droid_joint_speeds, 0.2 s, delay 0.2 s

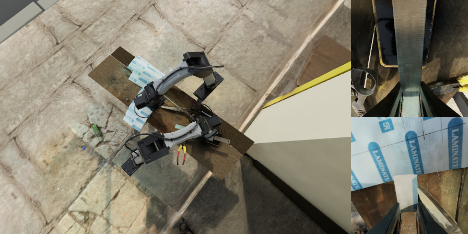R joints 67 111 78 -58 0 69, 136 13 75, -1 0 -100, -4 -100 0, 22. L joints -111 112 82 -60 0 41, -134 -27 87, 0 -1 -100, -45 89 -1, 23. Camera -110 132 1077, 12 -14 -98, -72 -69 1

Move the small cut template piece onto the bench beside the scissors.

[-0.15, -0.50, -0.59, 0.10, 0.00, -0.40, 0.84, -0.19, 0.12, 0.19, -0.04, -0.01, -0.65, 0.83]
